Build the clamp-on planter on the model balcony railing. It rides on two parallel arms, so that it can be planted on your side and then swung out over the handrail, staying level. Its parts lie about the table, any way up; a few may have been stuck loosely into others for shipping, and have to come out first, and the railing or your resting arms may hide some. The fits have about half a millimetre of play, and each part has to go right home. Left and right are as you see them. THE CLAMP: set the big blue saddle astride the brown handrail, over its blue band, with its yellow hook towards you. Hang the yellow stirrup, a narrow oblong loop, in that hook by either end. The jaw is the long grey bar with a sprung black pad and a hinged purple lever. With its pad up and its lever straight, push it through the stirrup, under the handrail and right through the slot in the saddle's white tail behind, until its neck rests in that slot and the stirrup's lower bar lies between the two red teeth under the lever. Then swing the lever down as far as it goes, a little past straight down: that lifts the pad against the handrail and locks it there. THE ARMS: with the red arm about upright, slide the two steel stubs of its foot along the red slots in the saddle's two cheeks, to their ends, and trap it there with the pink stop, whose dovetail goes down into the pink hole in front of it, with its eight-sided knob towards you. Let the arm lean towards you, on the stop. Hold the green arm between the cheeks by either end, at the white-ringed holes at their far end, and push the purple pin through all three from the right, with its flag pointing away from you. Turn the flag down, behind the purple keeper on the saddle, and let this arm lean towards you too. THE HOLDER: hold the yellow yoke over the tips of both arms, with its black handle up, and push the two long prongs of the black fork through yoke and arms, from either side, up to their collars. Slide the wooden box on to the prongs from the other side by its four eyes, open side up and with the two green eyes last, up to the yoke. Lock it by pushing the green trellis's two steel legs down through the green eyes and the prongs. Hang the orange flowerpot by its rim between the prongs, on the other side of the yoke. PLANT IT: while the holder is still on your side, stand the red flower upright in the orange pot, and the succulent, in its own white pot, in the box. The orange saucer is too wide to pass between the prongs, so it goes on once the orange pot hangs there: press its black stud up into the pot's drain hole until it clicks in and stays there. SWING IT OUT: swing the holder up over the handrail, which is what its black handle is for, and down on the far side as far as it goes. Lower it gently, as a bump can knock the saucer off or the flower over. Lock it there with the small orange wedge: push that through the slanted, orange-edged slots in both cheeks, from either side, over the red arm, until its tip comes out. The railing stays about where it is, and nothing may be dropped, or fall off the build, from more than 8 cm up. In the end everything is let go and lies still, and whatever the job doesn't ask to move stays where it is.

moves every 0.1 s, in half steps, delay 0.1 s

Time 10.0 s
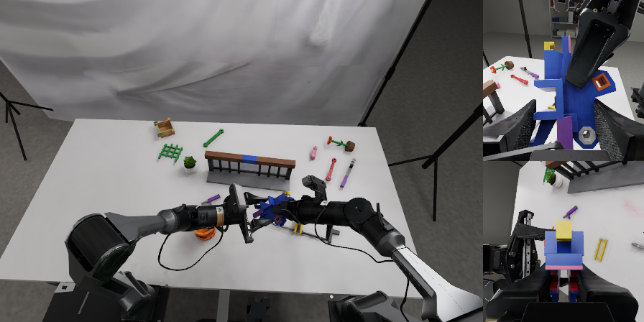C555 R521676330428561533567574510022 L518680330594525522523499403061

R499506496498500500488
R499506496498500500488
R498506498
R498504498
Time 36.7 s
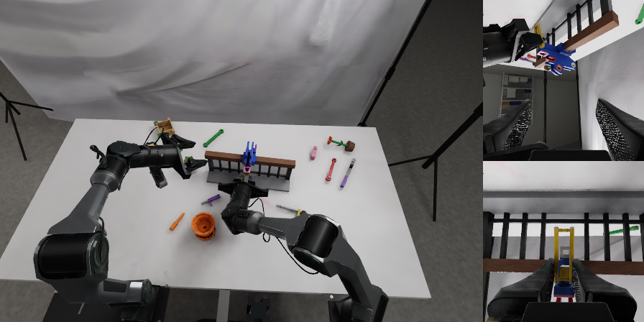C555 R507704374516547587402500518021 L467661368575552541451501587074

R496512507
R499512506
R499512506
R497512503
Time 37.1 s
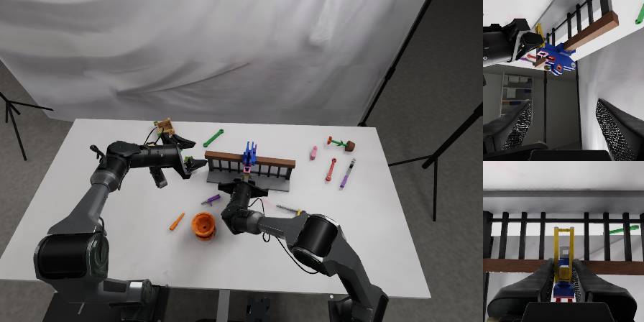C555 R508705374516546587402500518021 L467661368575552541451501587074

R497510503
R497510503
R497510503
R496508501
R496504499
R500500500
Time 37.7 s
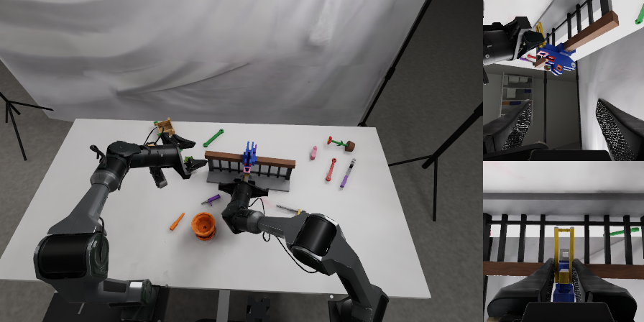C555 R508706375516547587402501518021 L467661368575552541451501587074

hold
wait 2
R500500500500500500514
R500500500500500500514
R500500500500500500509
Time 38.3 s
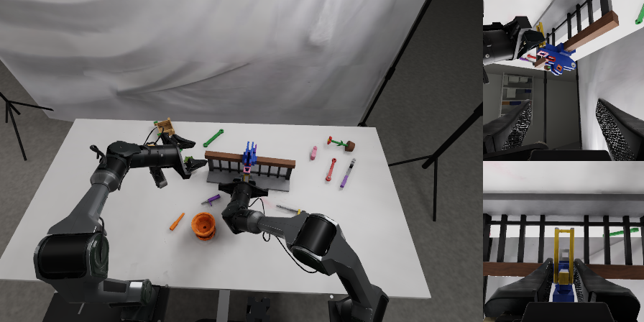C555 R507706375515548587401500517028 L467661368575552541451501587074

R504494501
R506492501
R506492501
R502484482
R498474463
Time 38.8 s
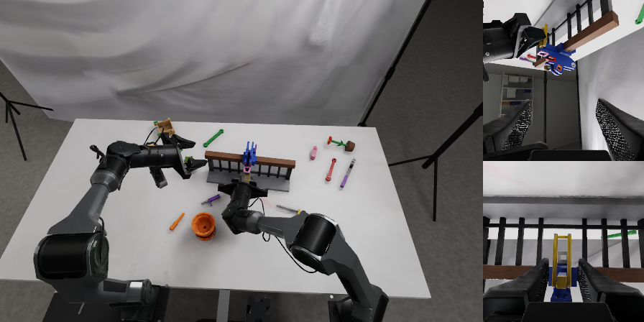C555 R507707374515548586401501517033 L467661368575552541451501587074

R503464443501510506500
R503456431499516514500
R527464434495536532500
R550474444491552547500
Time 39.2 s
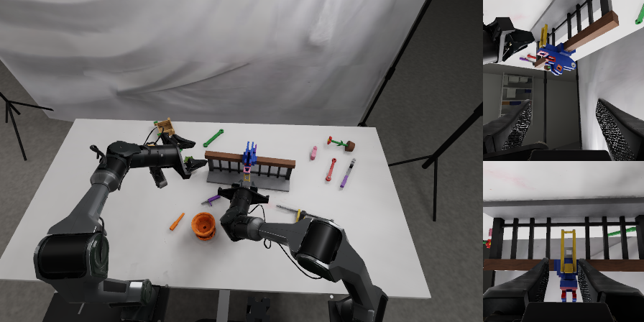C555 R508703366518550585403497523033 L467661368575552541451501587074

R564486455491564557500
R566494462491568559500
R566498472493570560500
R566502478495570560500
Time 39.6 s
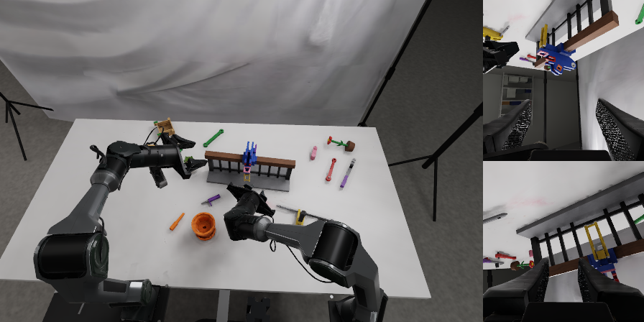C555 R516702358529561574421472554033 L467661368575552541451501587074

R565502486496570561500
R562504489499572559500
R558506497501572558500
R555506502503572558500
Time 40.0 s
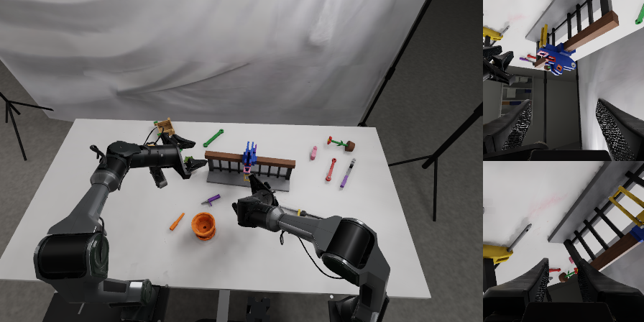C555 R527704355535573559461454580033 L467661368575552541451501587074

R556508507506572557500
R557506511508574557500
R558508515510574554500
R562508518513576552500
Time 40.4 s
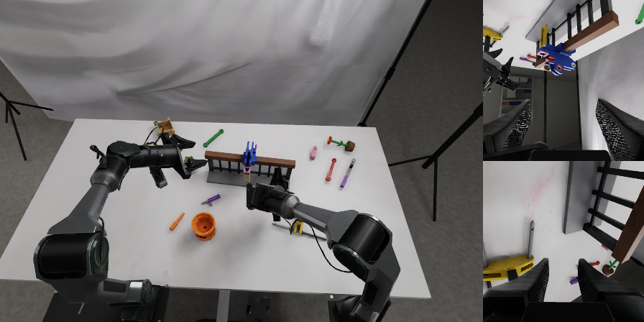C555 R537706355535582546512447584033 L467661368575552541451501587074

R565508521516576549500
R566508523516578549500
R570510526518578547500
R574510527518578545500
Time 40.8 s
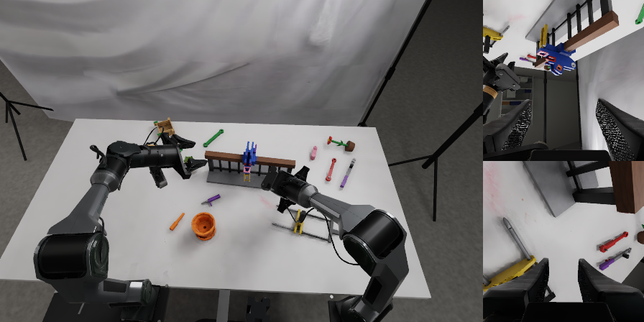C555 R548708358534587536559451564033 L467661368575552541451501587074

R578512528521578542500
R582514529521578542500
R587518532524580540500
R591520535526580541500
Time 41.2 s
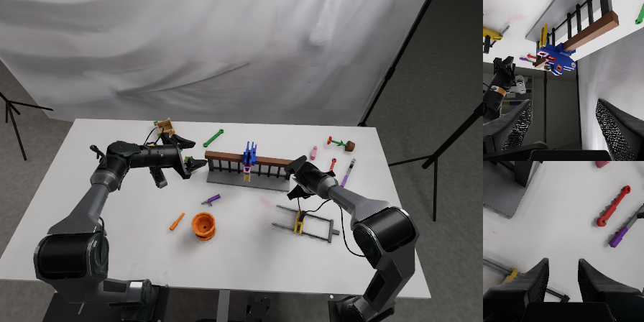C555 R562711363530591530589462524033 L467661368575552541451501587074

R595524540528580539500
R601530543528578539500
R600534545529572535500
R599534545527566533500
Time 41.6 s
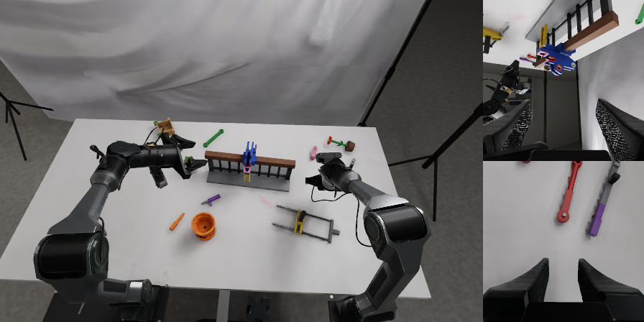C555 R579715370526592530595482476033 L467661368575552541451501587074

R579528540525550526500
R562522535522538521500
R531510527515520514500
R510500521511508507500
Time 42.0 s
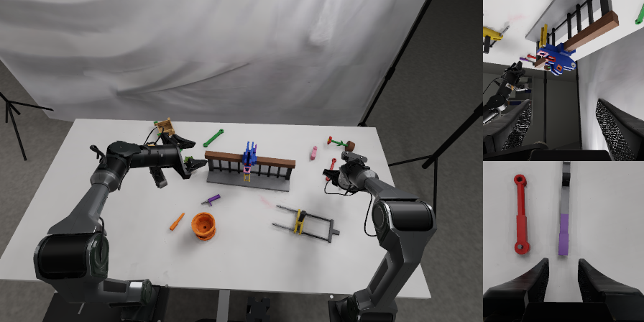C555 R594720375523592533585498447033 L467661368575552541451501587074

R498496516505502503500
R495496513
R495496513
R495496511
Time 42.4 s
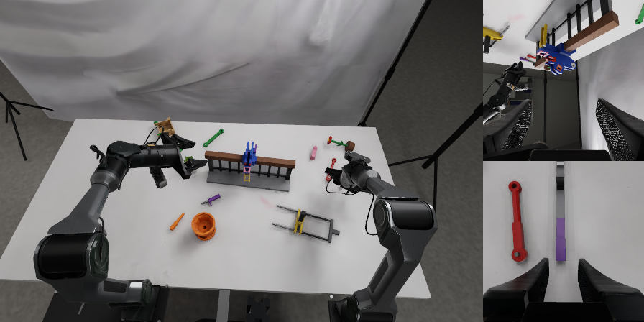C555 R595720376522591534583500445033 L467661368575552541451501587074

R495496511
R496496507
R497498505
hold
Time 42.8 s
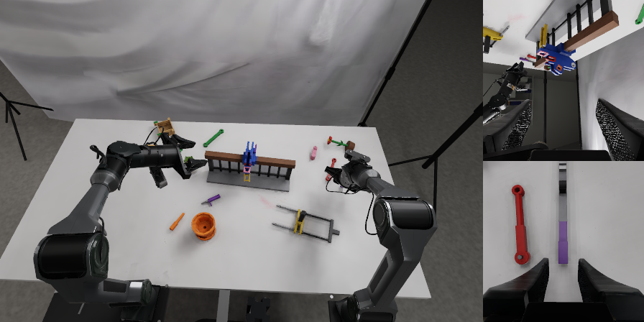C555 R594720377522591535583501445033 L467661368575552541451501587074

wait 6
R505516507
R508530512500498500500
R509536514
R512530511
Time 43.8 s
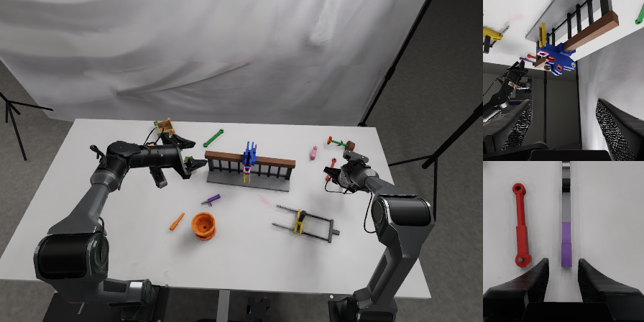C555 R594723378521591535584502446033 L467661368575552541451501587074

R514522509
R512516509
R512514509
R513514507
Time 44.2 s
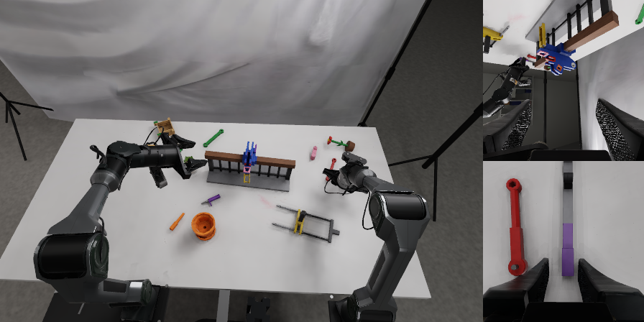C555 R595727380521591535584502446033 L467661368575552541451501587074

R513514507
R513514507
R511510505500500498467
R510504502500500498467
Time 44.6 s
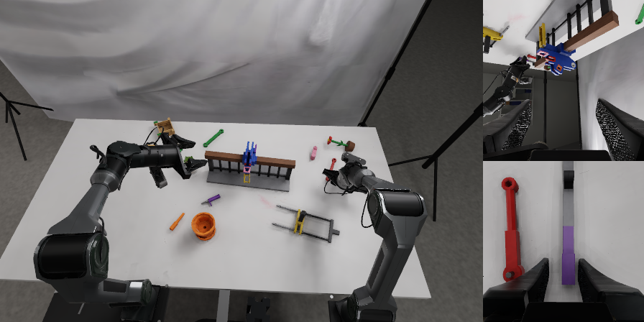C555 R595730381521591535584502446026 L467661368575552541451501587074

R508500500500500498482
R506498499500500498489
R506500499500500498489
R506500499500500498489
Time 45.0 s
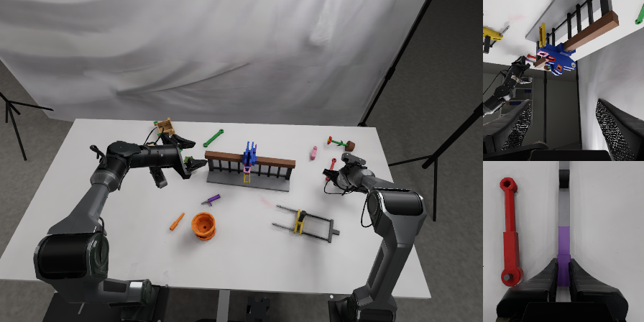C555 R596730381521591535584502446012 L467661368575552541451501587074

R506500499
R504500499
hold
hold
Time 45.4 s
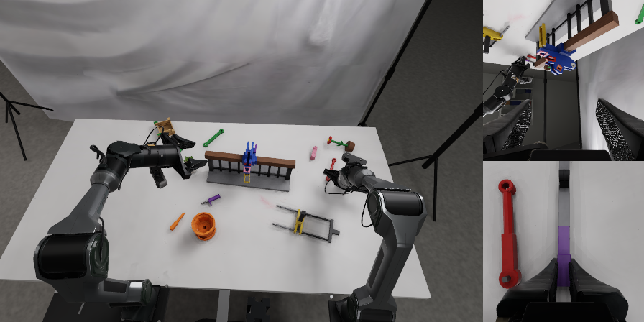C555 R596730382522591536584501446012 L467661368575552541451501587074

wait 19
R497472497
R493444496500502502490
R453428479495510503490
R413422466493516505490
R380424452493520505490
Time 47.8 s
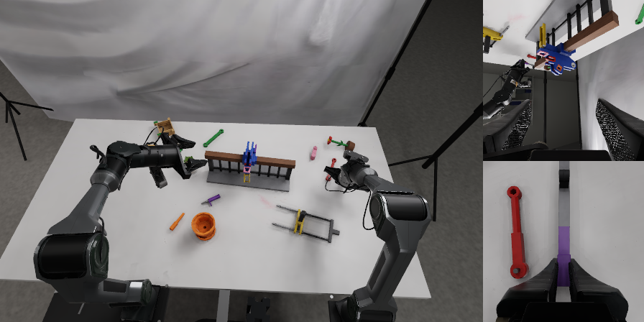C555 R594723380522591534583501444012 L467661368575552541451501587074

R367428445495520503490
R364432440498518502490
R365436436500518500490
R366444433503512497490
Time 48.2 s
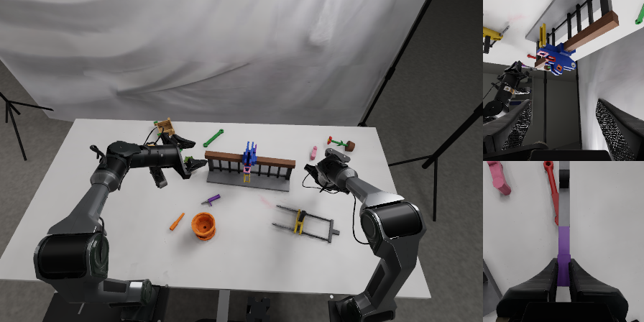C555 R571713372523593530577501437012 L467661368575552541451501587074

R366452429503510495490
R367466425505502495490
R368476423505498495490
R370490421505490495490
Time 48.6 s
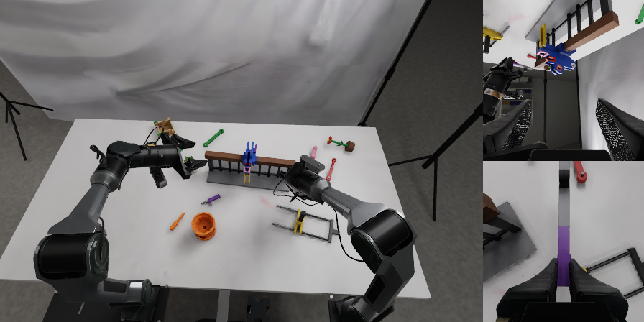C555 R548707360526591531576500435012 L467661368575552541451501587074

R371500419506486493490
R372518424510476494490
R373532426510468490490
R371544434515456489490
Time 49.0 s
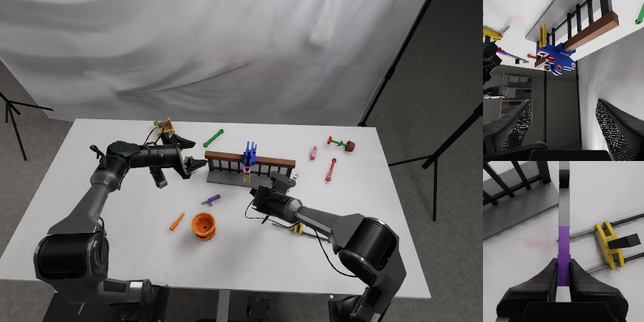C555 R525708347524589538583502444012 L467661368575552541451501587074

R368554441519446490490
R375550455520444494490
R389546465520444494490
R432528493513462495490
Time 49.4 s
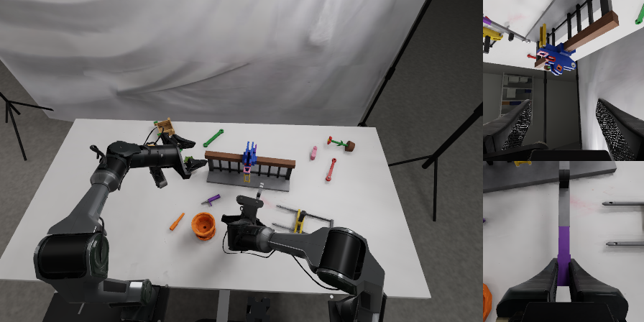C555 R503716337514584552596502471012 L467661368575552541451501587074

R465514517509478496490
R489504520505492497490
R496498516
R498496508
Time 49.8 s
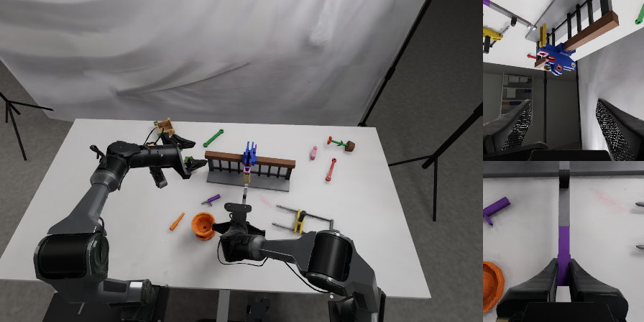C555 R497719338507582557599503484012 L467661368575552541451501587074

R499496506
R499496504
R499498504
R501498504
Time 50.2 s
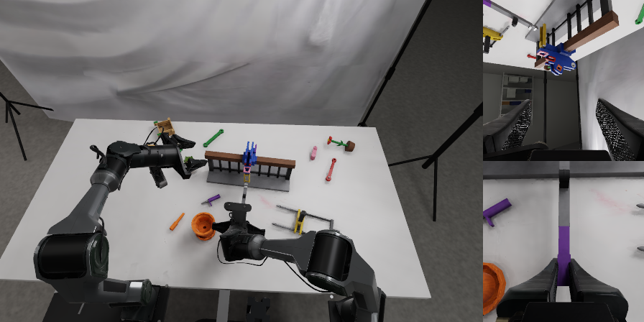C555 R496719338507582557599503484012 L467661368575552541451501587074

hold
hold
hold
hold
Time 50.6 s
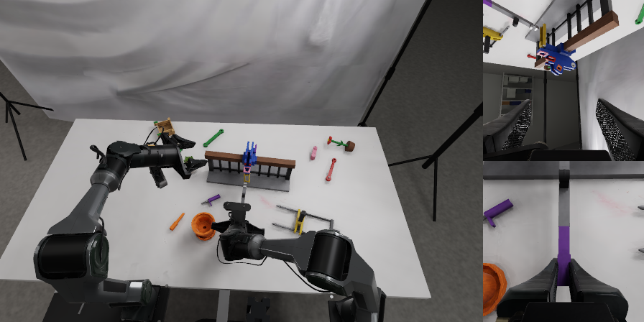C555 R496719339507582557599502485012 L467661368575552541451501587074

R506504501503500497490
R508510502507500495490
R508510500507500497490
R507508495
R504506493
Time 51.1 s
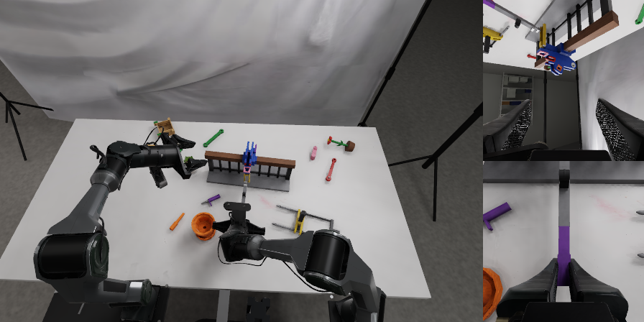C555 R497720340508580560599501485012 L467661368575552541451501587074

R502504492
R502506492
R501504494
R501502496
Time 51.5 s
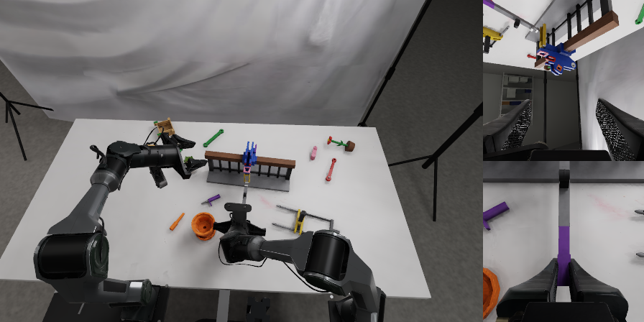C555 R497720340509579560599501485012 L467661368575552541451501587074

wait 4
R495500497498500502490
R493500496
R493500496
R493500496
R494498499
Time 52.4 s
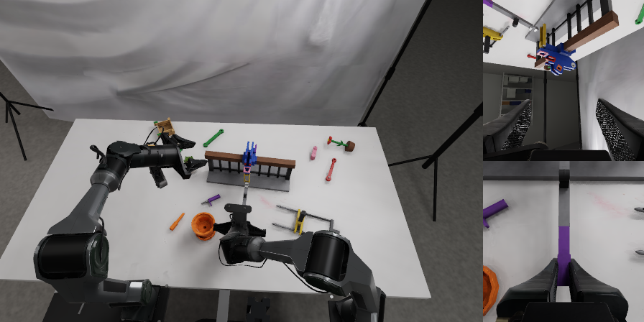C555 R498720339509580560599501485012 L467661368575552541451501587074

R494498499
R494498501
R494498501
hold
hold
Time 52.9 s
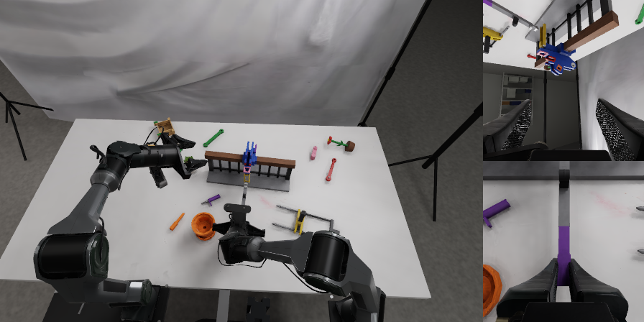C555 R497720339508580560599502485012 L467661368575552541451501587074

hold
hold
R503500507
R505498513
R504498517
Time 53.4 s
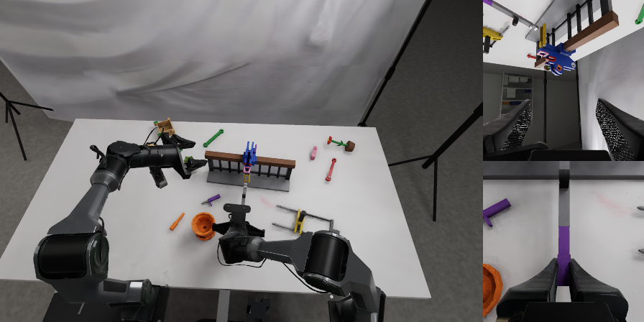C555 R496720339508580559599501485012 L467661368575552541451501587074

R505498522
R505498522
R503498521
R501498521
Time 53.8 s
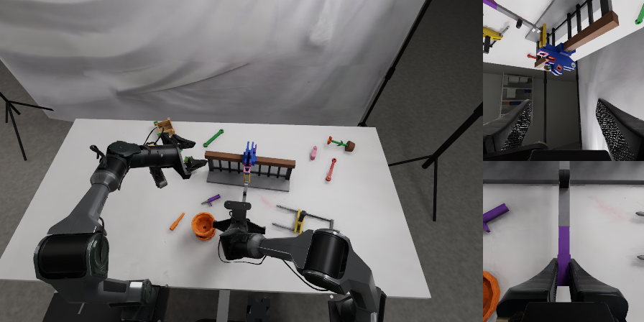C555 R497720341509580559599500485012 L467661368575552541451501587074

R501498521
R501498521
R499498520
R499500514
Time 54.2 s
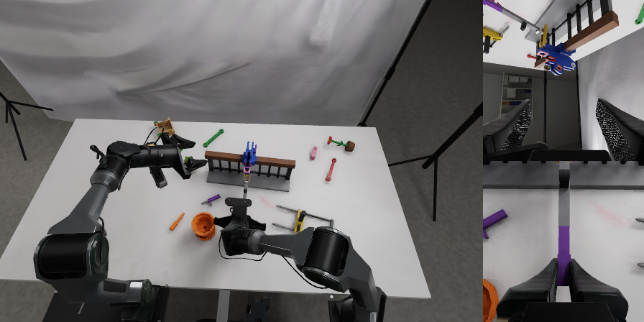C555 R498720344509580559599500485012 L467661368575552541451501587074

R500500510
R499500506
R499500506
R499500506
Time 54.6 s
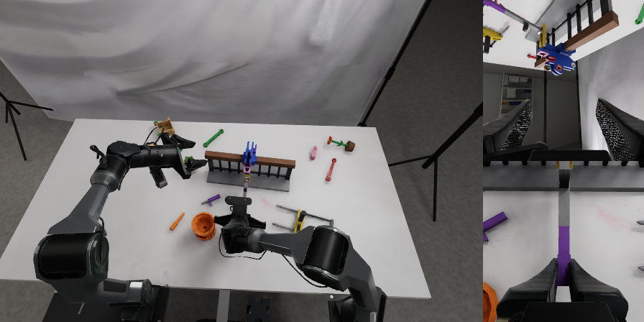C555 R498720345509580559599500485012 L467661368575552541451501587074

R499500506
R499500504
hold
hold
hold
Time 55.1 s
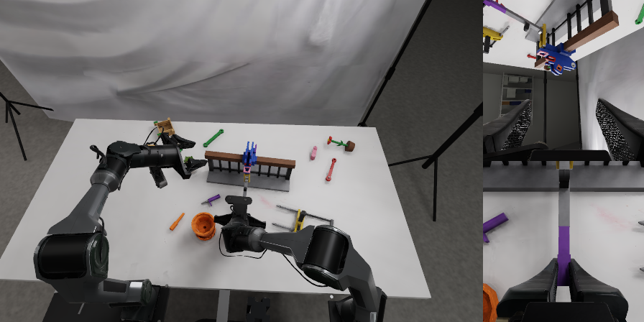C555 R498720345508580559599501485012 L467661368575552541451501587074

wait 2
R501498506
R501498513500498502490
R503498515
R502498517
R502496517
R500496516
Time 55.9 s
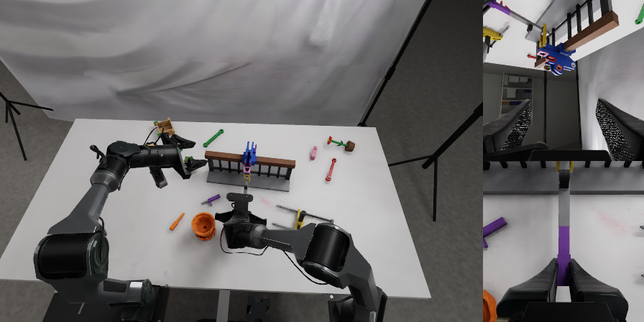C555 R498720347507581559599502485012 L467661368575552541451501587074

R500496516
R500498516
R501498515
R501498515
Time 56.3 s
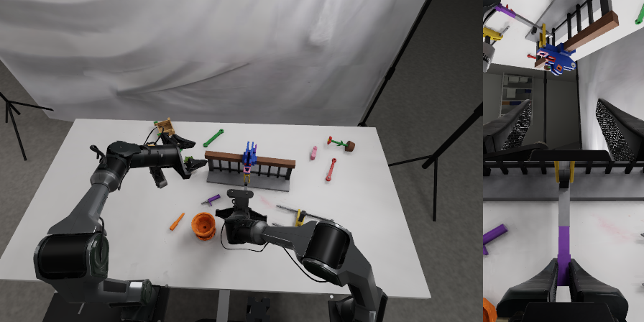C555 R499719350507580559599502485012 L467661368575552541451501587074

R500498516
R501498515502500500490
R501498515
R501498515
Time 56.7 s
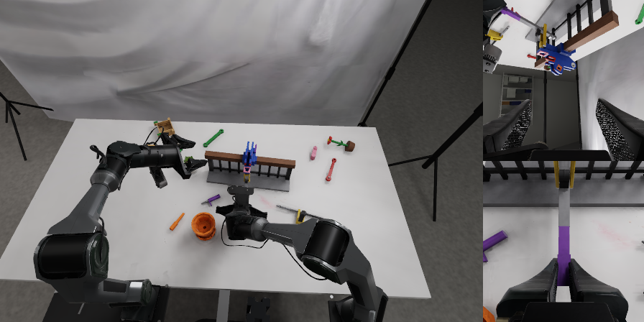C555 R499719353507580559599502485012 L467661368575552541451501587074

R501498515
R500498516
R500498516
R500498516
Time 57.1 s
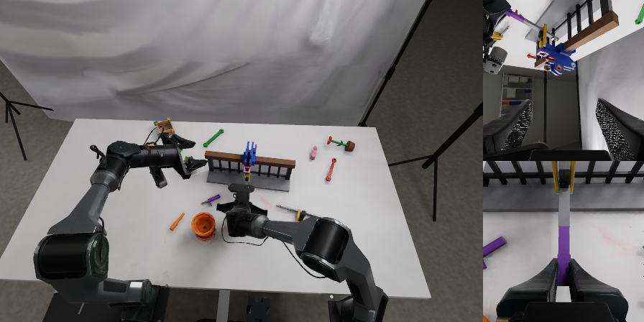C555 R499719355507580560599503485012 L467661368575552541451501587074

R500498516
R500498516
R501498515
R501498515
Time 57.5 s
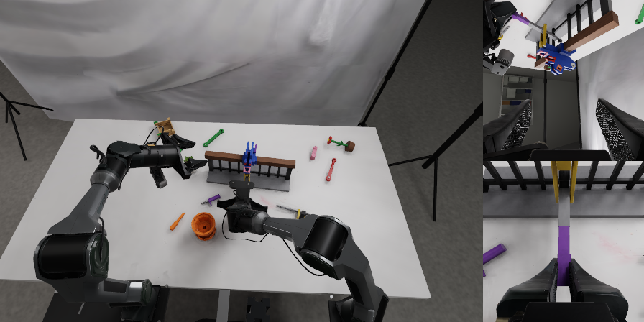C555 R500718358507580560599502485012 L467661368575552541451501587074

R501498515
R499498512
R499500512
R499500514
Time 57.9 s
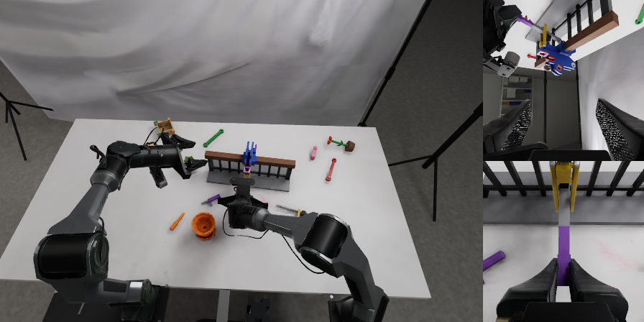C555 R500718361507580560599502485012 L467661368575552541451501587074

R501500515
R501498515
R501498515
R499498512
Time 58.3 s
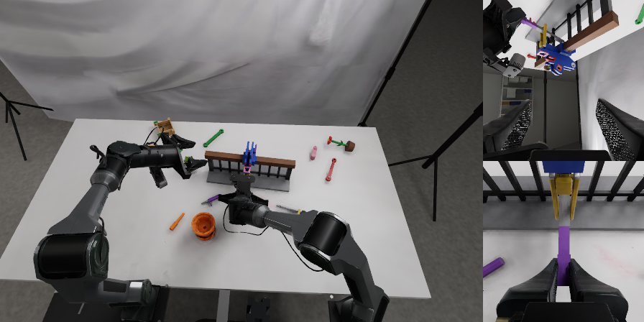C555 R500718363507580560599502485012 L467661368575552541451501587074

R499500506
hold
hold
hold
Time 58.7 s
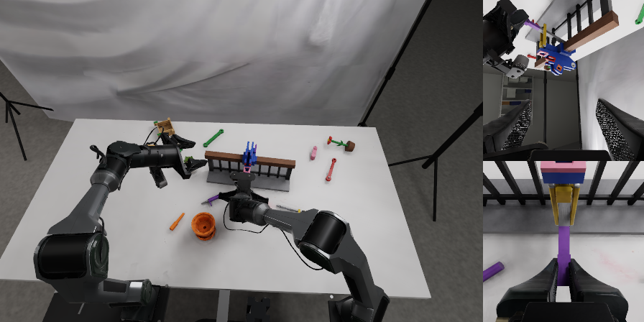C555 R501718365507580560599502485012 L467661368575552541451501587074

hold
R500502502
R501502506
R502502511
R503500515
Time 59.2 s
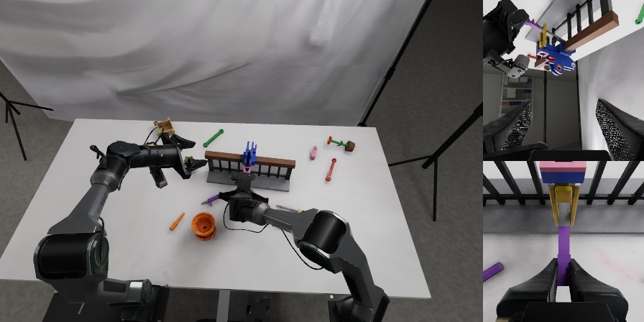C555 R501718365507580560599502485012 L467661368575552541451501587074

R503498515
R503498515
R501498513
R501498513
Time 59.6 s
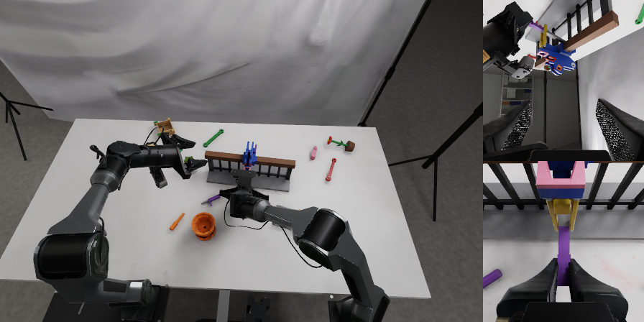C555 R501718367507580560599502485013 L467661368575552541451501587074

R502498511
R504498511
R501498513
R501498513
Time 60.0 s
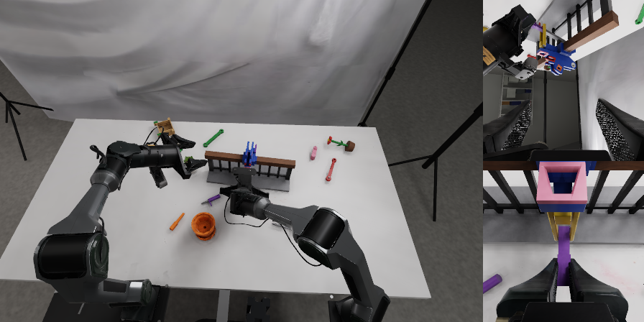C555 R501717369507580560599502485013 L467661368575552541451501587074

R501496513
R503496515
R502498511
R501498504
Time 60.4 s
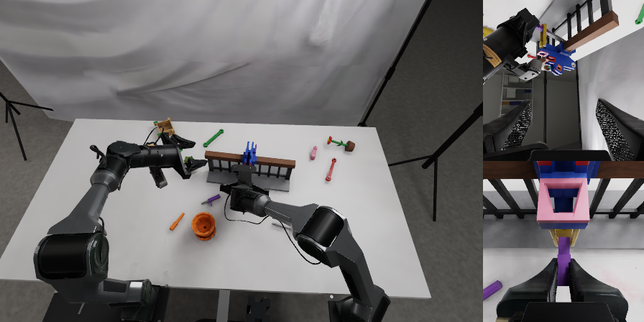C555 R501717372507580559599502485013 L467661368575552541451501587074

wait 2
R500502500502500498490
R502508500505500497490
R502508500505502497514
R502506500503500497514
